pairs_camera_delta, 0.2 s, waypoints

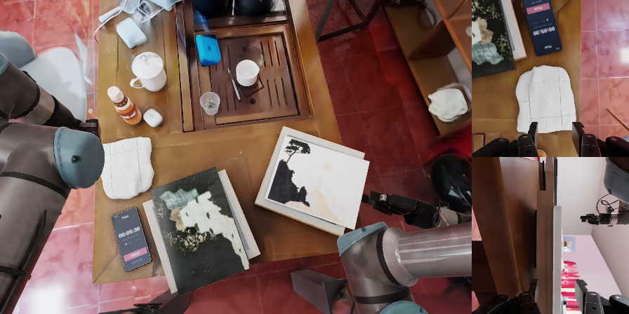R 379 114 806, -94 -32 14, -3 -31 -95, 47. L -350 -31 659, 0 30 95, -99 13 -4, 43. Camera 851, 0 -30 -95

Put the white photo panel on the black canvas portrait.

R: position x=-7 y=-2 z=+1 grip=-21 | L: position x=+0 y=+0 z=+0 grip=+1
